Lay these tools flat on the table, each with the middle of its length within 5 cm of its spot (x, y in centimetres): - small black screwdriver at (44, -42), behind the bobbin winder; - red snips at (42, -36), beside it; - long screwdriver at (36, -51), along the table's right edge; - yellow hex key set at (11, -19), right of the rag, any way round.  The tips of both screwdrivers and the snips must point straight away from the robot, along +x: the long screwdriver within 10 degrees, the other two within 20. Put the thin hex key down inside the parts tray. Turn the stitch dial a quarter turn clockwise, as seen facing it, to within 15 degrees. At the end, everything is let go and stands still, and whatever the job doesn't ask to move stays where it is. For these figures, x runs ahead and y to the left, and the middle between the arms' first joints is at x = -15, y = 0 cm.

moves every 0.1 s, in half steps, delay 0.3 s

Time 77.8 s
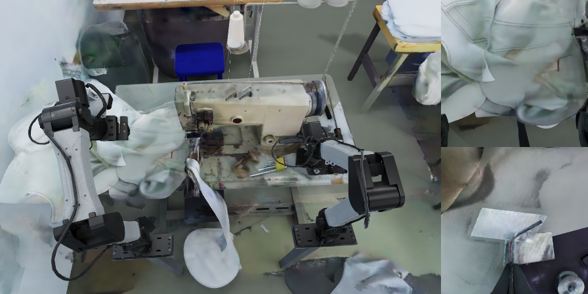C560 R579740369506597525598499481002 L414666363499589546600499503098

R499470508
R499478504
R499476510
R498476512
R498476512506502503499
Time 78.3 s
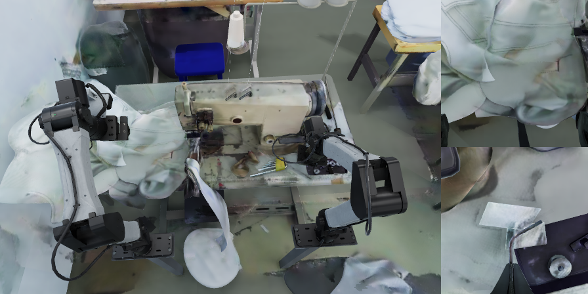C560 R579734369505597524598499481002 L414666363499589546600499503098

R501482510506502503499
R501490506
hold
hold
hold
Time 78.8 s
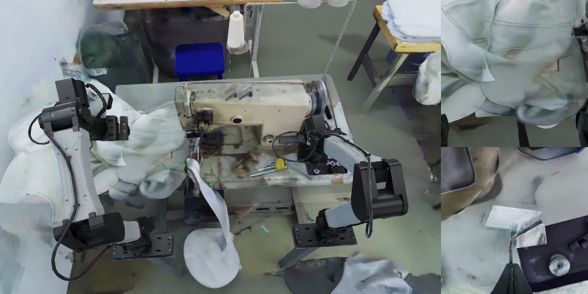C560 R578731370504597526598501481002 L414666363499589546600499503098

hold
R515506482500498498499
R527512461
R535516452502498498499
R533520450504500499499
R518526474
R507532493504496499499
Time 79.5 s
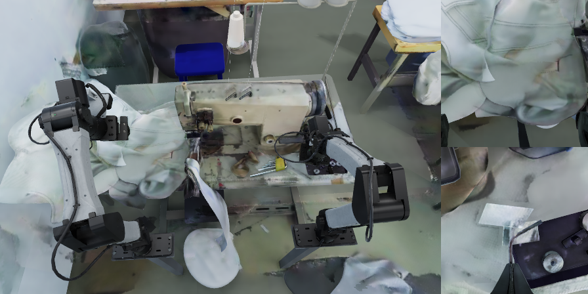C560 R581731368505596527598501480002 L414666363499589546600499503098

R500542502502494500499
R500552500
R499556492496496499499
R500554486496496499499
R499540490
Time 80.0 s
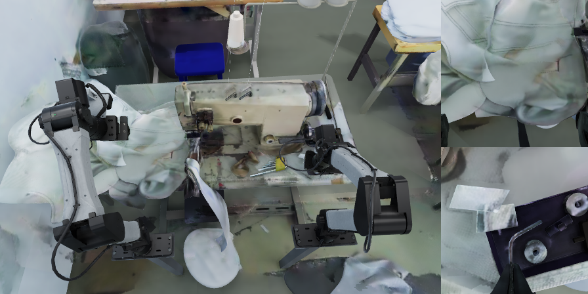C560 R584736363505596528598501478002 L414666363499589546600499503098

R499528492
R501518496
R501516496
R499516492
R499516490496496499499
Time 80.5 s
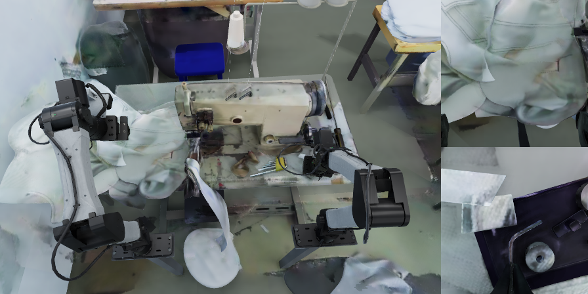C560 R584741362505596527598501479002 L414666363499589546600499503098

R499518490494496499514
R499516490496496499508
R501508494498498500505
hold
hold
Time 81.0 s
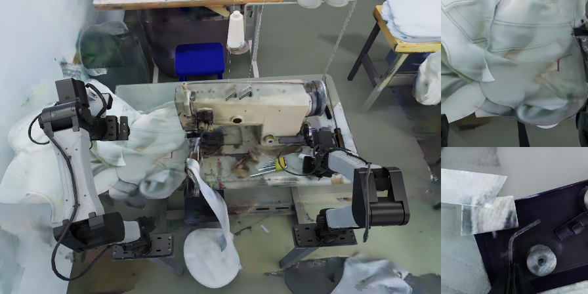C560 R584742362505596527598501480008 L414666363499589546600499503098

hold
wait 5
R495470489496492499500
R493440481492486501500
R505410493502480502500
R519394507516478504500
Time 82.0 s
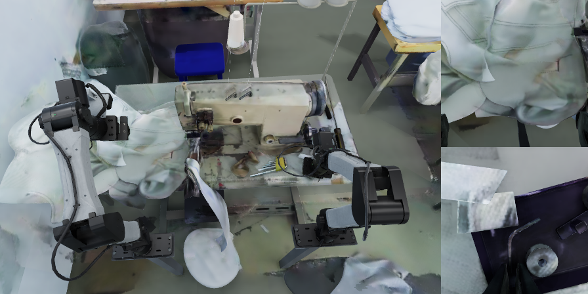C560 R584742361504596526598501481009 L414666363499589546600499503098

R533390512526476503540
R535390513532472502540
R534386519536470501540
R533382523542468500540
R533384525543468498540
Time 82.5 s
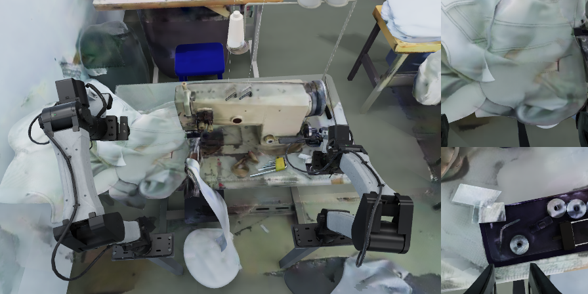C560 R590723362501592538599504489048 L414666363499589546600499503098

R531388522543470496522
R538398519539476495507
R542406516535484493500
R524432513525488495500
R502454514517488496500
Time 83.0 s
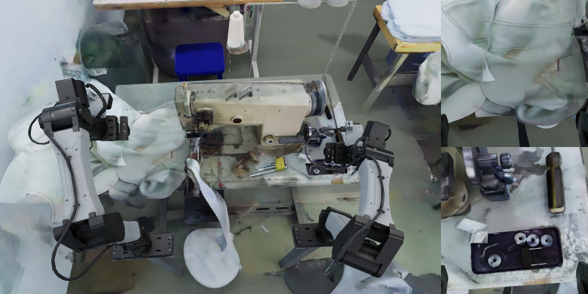C560 R601703365498580560600503499097 L414666363499589546600499503098

R490472513510488499500
R490478511508490499500
R492478511508492499500
R494478511508494499500
R496480512506496499500
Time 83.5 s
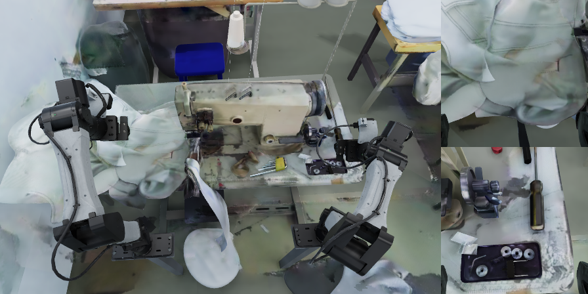C560 R605698365498575566600501502098 L414666363499589546600499503098

R499484508
R499492506
hold
hold
hold
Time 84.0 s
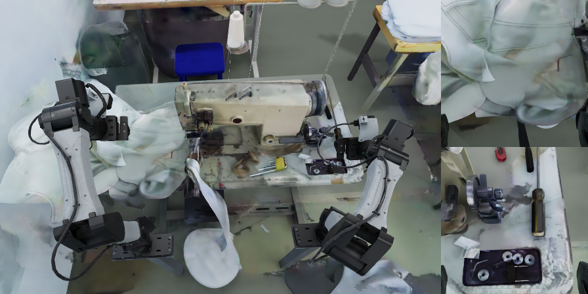C560 R605695366497573569600501504098 L414666363499589546600499503098

hold
hold
hold
hold
hold
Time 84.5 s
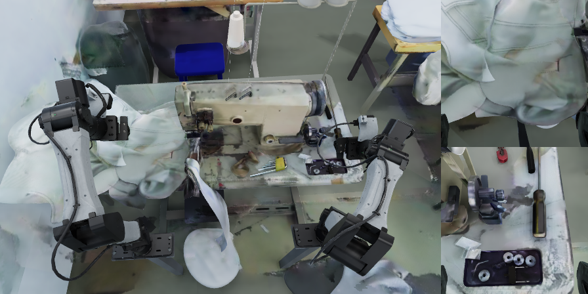C560 R604695366496573569600501504098 L414666363499589546600499503098

hold
hold
hold
hold
hold
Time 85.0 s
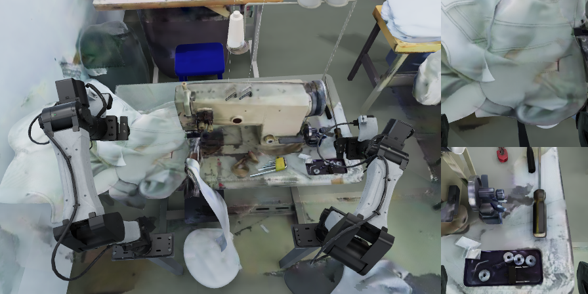C560 R604695367496573569600501504098 L414666363499589546600499503098

hold
hold
hold
hold
hold
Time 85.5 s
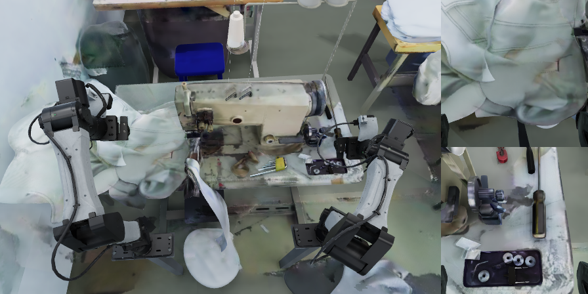C560 R604695367496573569600501504098 L414666363499589546600499503098

done
